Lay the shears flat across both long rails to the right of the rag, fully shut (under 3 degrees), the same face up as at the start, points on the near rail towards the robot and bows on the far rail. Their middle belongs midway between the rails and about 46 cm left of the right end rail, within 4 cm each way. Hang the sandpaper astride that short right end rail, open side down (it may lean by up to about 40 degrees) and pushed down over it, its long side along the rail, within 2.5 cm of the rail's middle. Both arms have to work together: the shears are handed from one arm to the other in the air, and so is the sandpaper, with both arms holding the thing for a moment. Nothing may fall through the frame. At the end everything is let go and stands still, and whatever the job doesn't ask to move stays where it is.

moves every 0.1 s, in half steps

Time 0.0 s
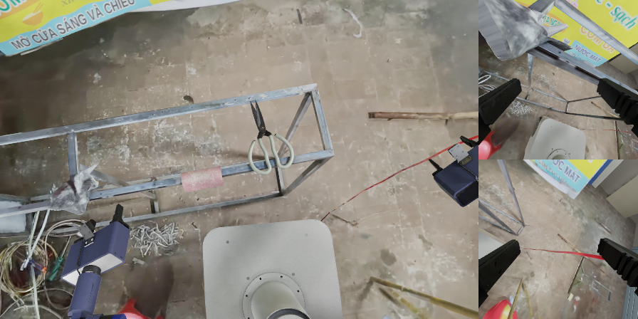C580 R629735304493581558574466558082e673746229 L419739263492563577583461540082e442761156

R494500501500500502500e496500504
R478502504497502508500e485502511 L506502501
R451502513492504517500e472500523 L506502501
R424500521490506523500e456498538 L504500500
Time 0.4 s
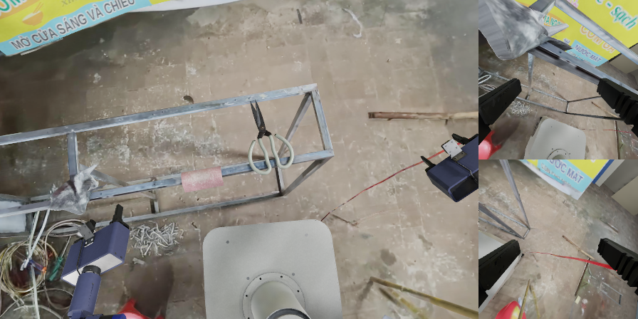C580 R622735307487582555579475556082e669745233 L419739263492563577583461540082e442761156

R401496523487508527500e443494549
R377490522485508531500e432488556
R357484521483506531500e422480563
R340478513481506526500e415470568
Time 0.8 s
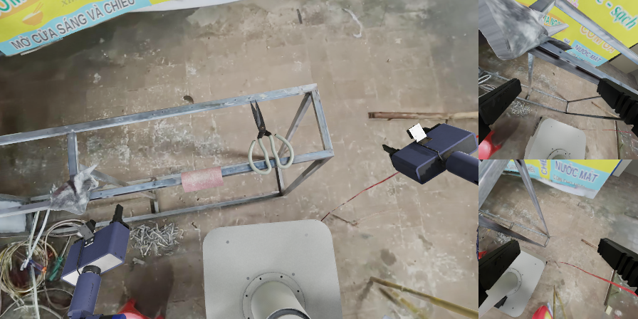C580 R595733312472584547586499552082e655741245 L419739263492563577583462540082e442761156

R329474504480506522500e409458572
R324470491482504516500e407448571
R325470479485504509500e407440568
R334470470488506503500e408430564
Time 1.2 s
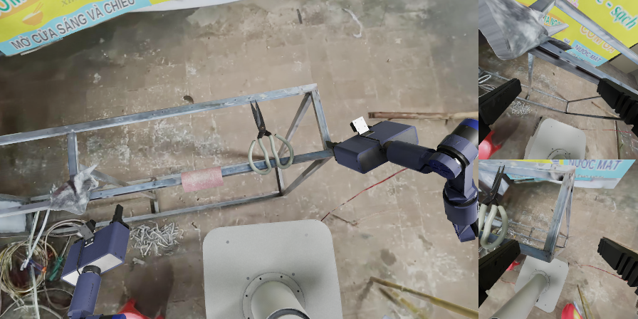C580 R559727310465586538588515545082e636730260 L419739263492563577583462540082e442761156

R347474461492506497500e410422558
R363480459499508492500e417420548
R383486461505510488500e422418541
R403490465509512487500e429420531
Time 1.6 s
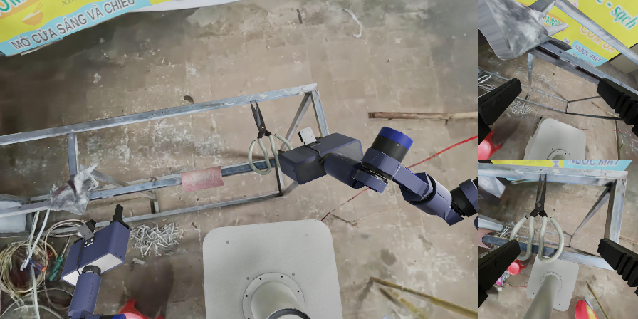C580 R532724303474588540592511537082e620714270 L419739263492563577583462540082e442761156

R422492471511512487500e437426524
R442494480513510489500e448436517
R459496486515508491500e461448510
R473500491511506493500e471462505
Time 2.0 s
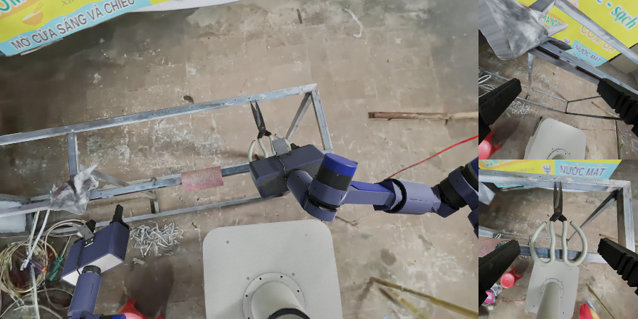C580 R521723300483585550595501530082e610701273 L419739263492563577583462540082e442761156

R484500495506504497500e482478502
R494500495e492492501
R498500496
hold
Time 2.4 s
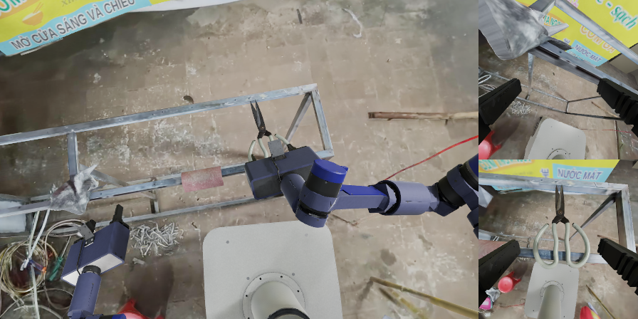C580 R519722300485584552596500528082e608698274 L419739263492563577583462540082e442761156

R500502496
R500502496
R500502496
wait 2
R502510502500500500466 L504498502500502500500
R501520506500498500466 L506496505500506502500
R501526508500498500479 L510492505500510504500
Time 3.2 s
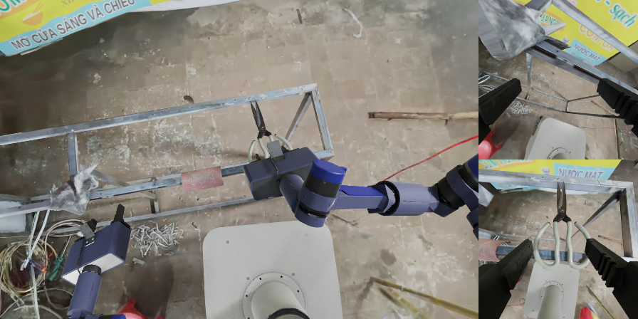C580 R519725300484584552596500529053e609700274 L420739263494564577584462538082e441761157

R501526510500498500494 L513490507500512504500
R501526508 L513488507500514504500
R501524508 L513488507500514504500
R501524508 L513488509502514504500
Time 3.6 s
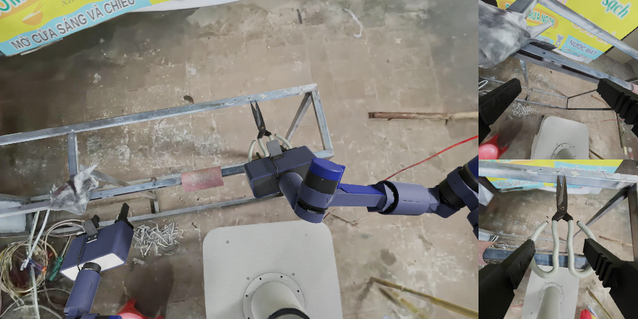C580 R519730301483584552595500530050e611702273 L423736264500564577589465529082e436762162

R501526508500498498500 L513488509502514504500
R499526508 L513488507500514504500
R499526508 L513488507500514504500
R499526508 L513488507500514504500
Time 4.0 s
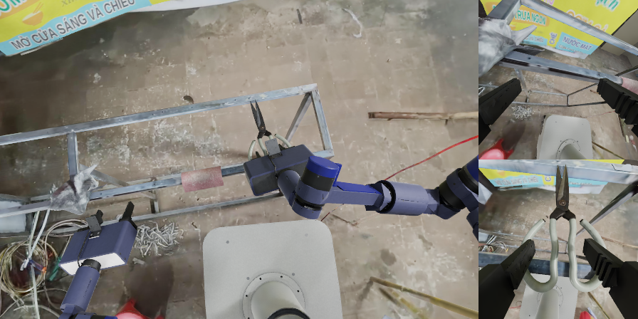C580 R518735303483584552595500531050e612704272 L426734266507564577592467519082e432762167

R499526508 L513488507500514504500
R499524508 L513486509500512504500
R499524506 L513488509500512504500
R497526506 L513488507502514504500
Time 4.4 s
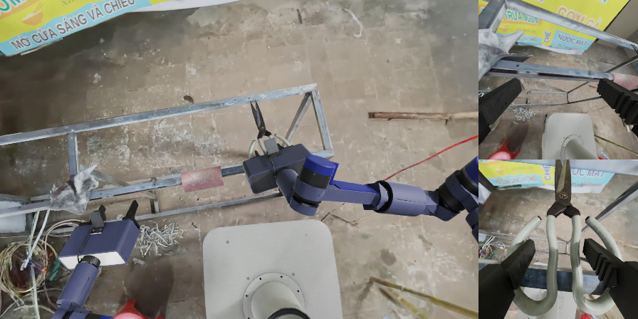C580 R518740305483584552595500531050e613706272 L429731268512564576595470510082e428762174

R497526506 L511488507500514504500
R500516504 L508494505500508504500
R502506502500498500460 L508492505502508504500
R502500500500498500460 L512492505500512504500
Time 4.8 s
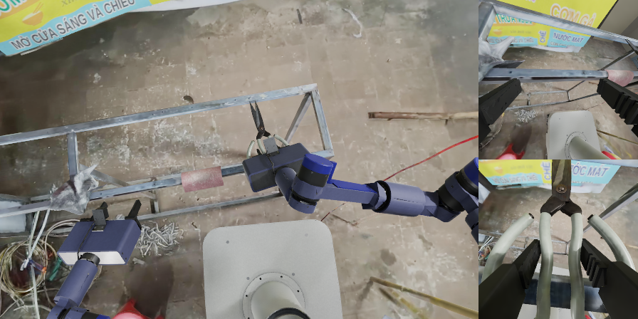C580 R518743306483584552595499532033e613708271 L431730269516565575596472503082e425762178

R500500500500500500463 L508492505500508502500
R500500500500500500472 L508492505500506502500
R500500500500500500472 L510492505500510502500
R500500500500500500472 L507492507500508502500
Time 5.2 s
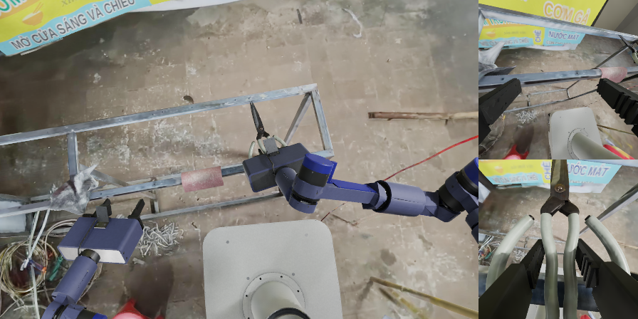C580 R518743306483584552595499532029e613708271 L433728270520565573596474497082e422761183

L508494505500508502500e502498522
L510494505500508502500e502498520
L508492505500508502500
L506494503500506502500
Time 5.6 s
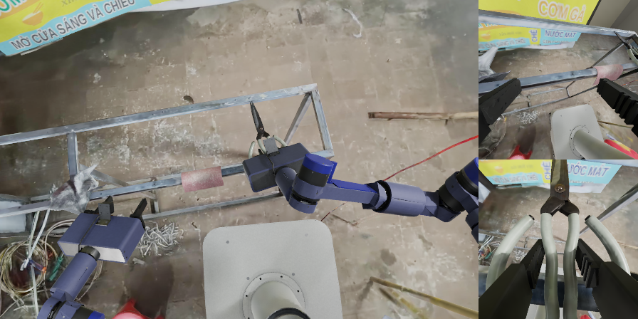C580 R518743306483584552595499532029e613707271 L435727271523566572597475492082e422760187

R500492500 L508492505500508502500
R500482500 L511490507500512504500
R500480500 L513488507502514504500
R500478500 L513488507502514504500
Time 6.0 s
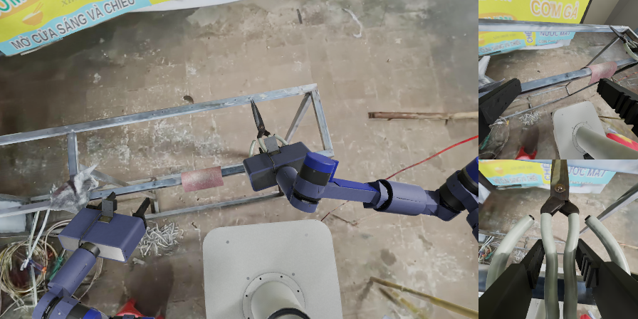C580 R518740306483584552595499531029e613706272 L437725272528566570596478483082e420759192

R500486500 L508494505500508502500
R500496500
hold
hold
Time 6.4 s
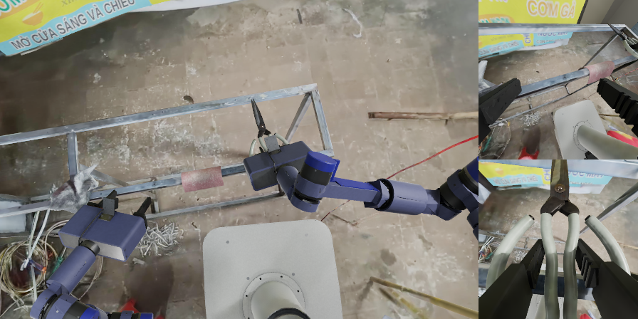C580 R518739306483584552595499531029e613706272 L438724272529566569596478481082e419758195

R494494497500492500490 L508494503500506502464
R488488497500482500490 L513488507499514506464
R482482494500472500490 L521482512499522508477
R479478492500466500490 L527478515499526508493e459474548
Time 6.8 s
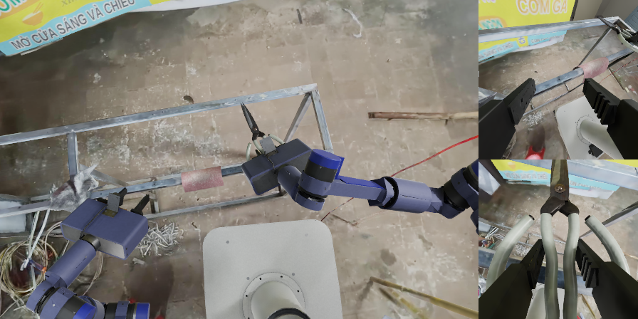C580 R515736304476584548588499547029e615704273 L441722274534568565594482470050e416755201

R477478492500466502490 L529474515501528508500e453470548
R477478492500466502490 L527476515501528508500
R479478490500466500490 L527476515499526508500
R479476490500466500490 L527476515499526508500e461462549
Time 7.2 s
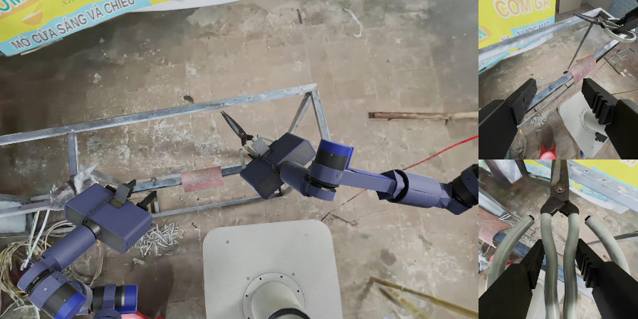C580 R510731302463584540573499569029e618702275 L447717277543571557586487451048e410749212

R477476492500466500490 L529474517501528508500e454458544
R477476492498466502490 L525476516499528508500
R479476490498464502490 L527476515499528508500
R479478492500466500490 L527474515501528508500e474456546
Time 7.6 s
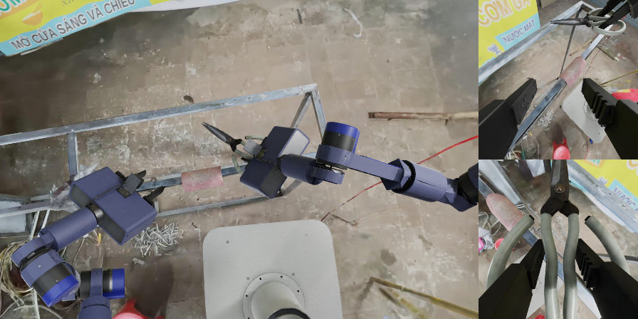C580 R505727300454584529552499586029e619699276 L453712280549573547575491434048e404741221

R477478492500466500490 L529474515499528508500e466452541
R477476490500466500490 L527476515499528510500
R479476490498466502490 L527476515501528508500
R477476490498464502490 L527476515499528508500
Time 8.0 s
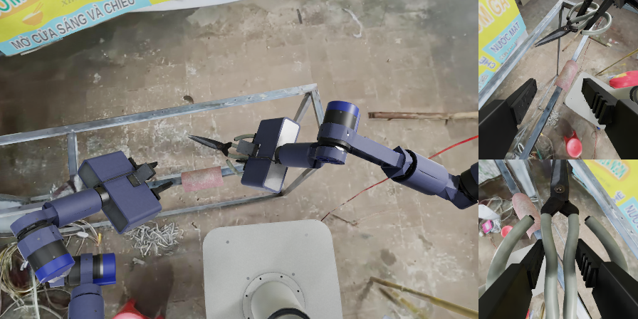C580 R501722298448584515527499596029e617696277 L459708283553577536560496420048e401732230

R477476490500466500490 L529476513499526508500e482448540
R477476488500466500490 L529474513499526508500e478446536
R477476488500466500490 L525476514499528508500
R477476490498466500490 L527476515499528508500
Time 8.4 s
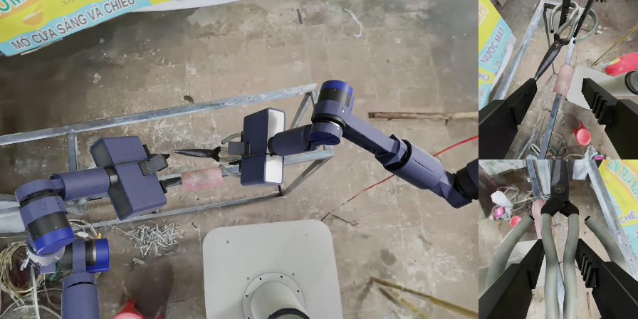C580 R496717296446584502501499600029e613692277 L465703286555580524543498410048e399722239

R477476490498466500490 L529476515499528508500
R477476488498466502490 L529474515501528508500e499444536
R481480488500470502490 L523478512499522506500e489448527
R485484493500478500490 L515482509499516506500
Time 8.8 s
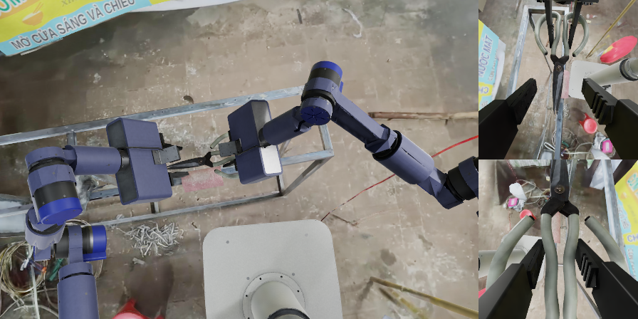C580 R492713294447584489478499598029e606688276 L470699289554583514525500403048e401712246

R490490497500490500490 L510490505500510504500
R496496498 L504496502
hold
hold
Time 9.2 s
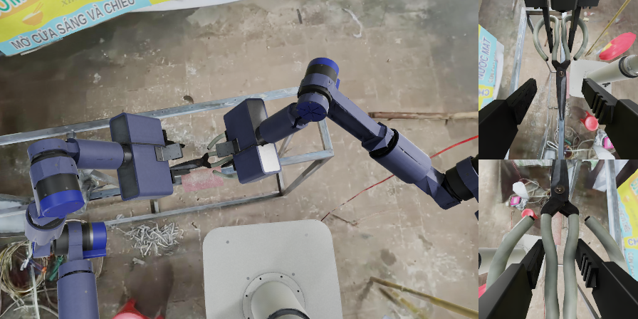C580 R491712294447584487475499597029e604685276 L471698289553584512523500403048e401710247

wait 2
R494478499
R488454501
R484444500
R482446500
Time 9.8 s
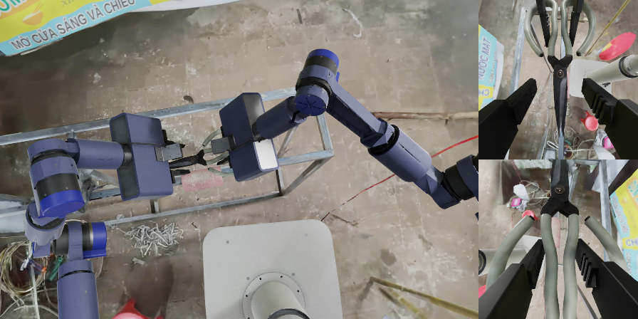C580 R489703294447584487476499597029e601680276 L471698289553584512523500403048e401710247

R486458499
R490468499
R496484500
R498494500
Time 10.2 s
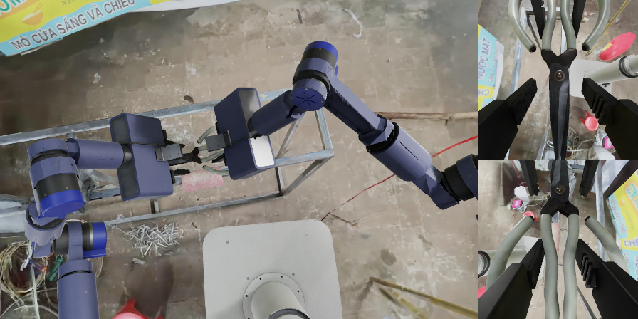C580 R487698294447584487476499597029e598676275 L471698289553584512523500403048e401710247

hold
hold
L500500500500500500460
L500500500500500500460
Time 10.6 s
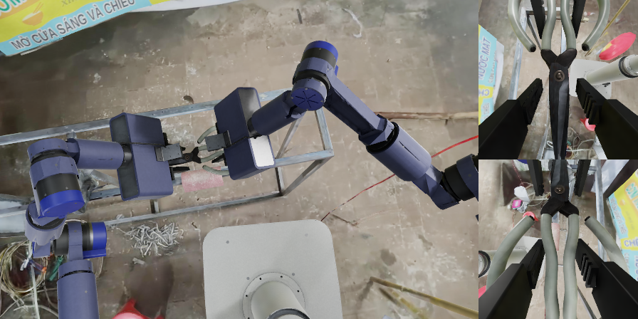C580 R487698294447584487475499597029e598676275 L471698289553584512523500403027e401710247

L500500500500500500465
L500500500500500500482
L500500500500500500483
L500500500500500500483
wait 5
R500500500500500500516
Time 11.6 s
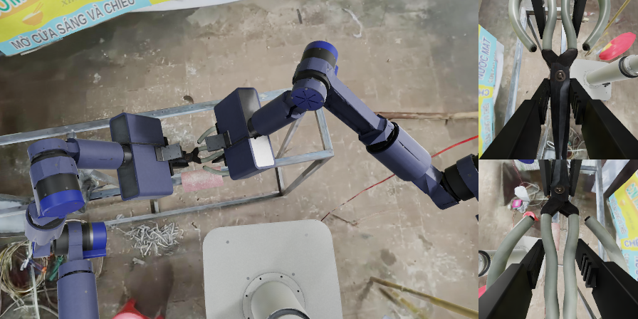C580 R487698294447584487475499597030e598676275 L471698289553584512523500403019e401710247

R500500500500500500516
R500500500500500500512
hold
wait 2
R516476504
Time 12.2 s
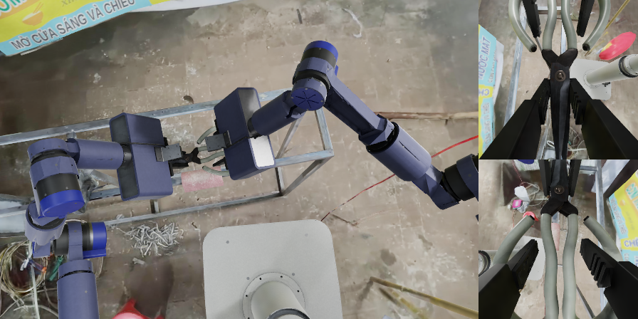C580 R487697294447584487475499597044e599675276 L471698289553584512522500403019e401710247

R531452507500504500500
R535442509500506500533
R537442512500506500533
R521466508500502500520
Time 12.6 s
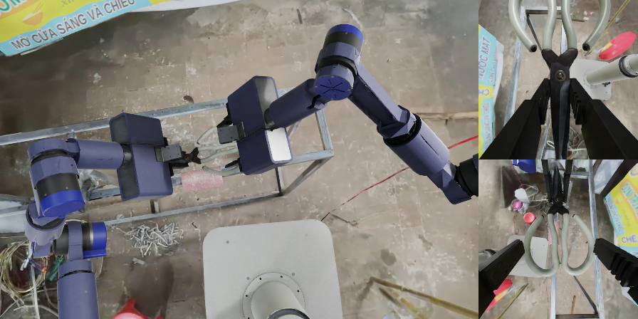C580 R494686295446584489479499598074e602671277 L471698289553584512522500403019e401710247

R506490505
hold
hold
hold
L498506502500496500490e498506496
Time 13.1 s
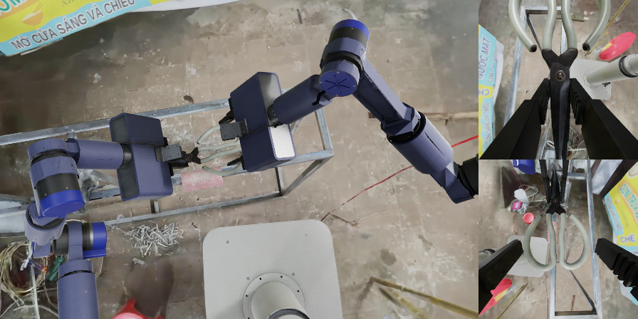C580 R494685296446584489479499598076e602670277 L471698289553584512523500403019e401711247

L491522511498484504490e499516490
L482544520493468507490e500526484
L473564528491454509490e500538476
L463576531491442511490e499546470
